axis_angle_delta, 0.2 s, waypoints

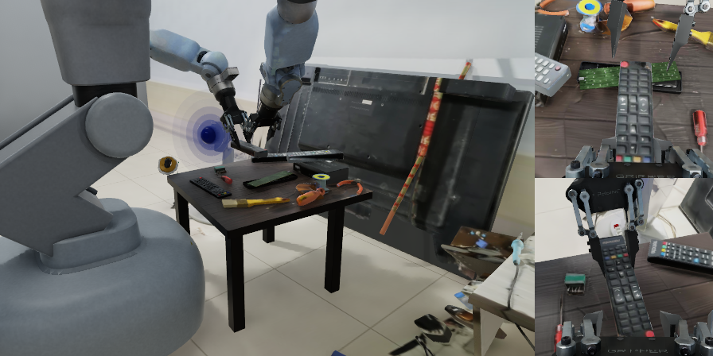R 428 14 127, 11 63 -77, 98 -17 0, 60. L 426 100 91, 5 -59 -81, -100 -9 0, 38. Camera -199 -1060 448, 49 80 -34, 85 -52 0

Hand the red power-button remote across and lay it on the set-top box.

right position: 0.0 -0.1 0.0; gripper: 6.0
left position: 1.4 -0.3 0.0; rotation: 0.01 0.02 -1.00 9.8; gripper: 2.4
